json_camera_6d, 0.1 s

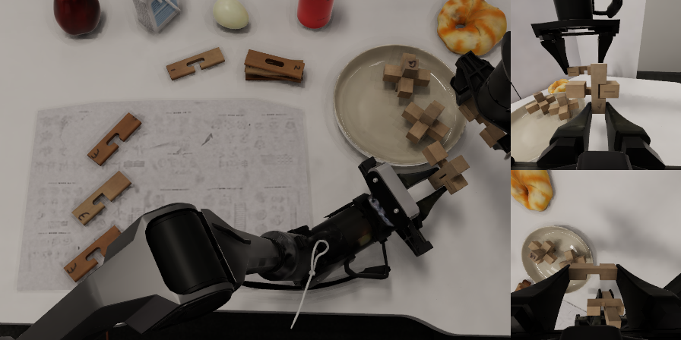R 308 -68 812, 10 23 97, 54 80 -25, 69. L 246 18 834, 85 -44 30, 51 83 -22, 19. Camera 859, 1 -37 -93
{"right": {"position": [0.308, -0.068, 0.812], "rotation": [0.836, -0.547, 0.048, 0.540, 0.805, -0.245], "gripper": 0.069}, "left": {"position": [0.246, 0.018, 0.834], "rotation": [0.155, -0.338, -0.928, 0.506, 0.834, -0.219], "gripper": 0.019}}

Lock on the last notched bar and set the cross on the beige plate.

{"right": {"position": [0.284, -0.077, 0.786], "rotation": [0.705, -0.702, 0.103, 0.708, 0.685, -0.172], "gripper": 0.056}, "left": {"position": [0.246, 0.018, 0.834], "rotation": [0.155, -0.338, -0.928, 0.506, 0.834, -0.219], "gripper": 0.006}}
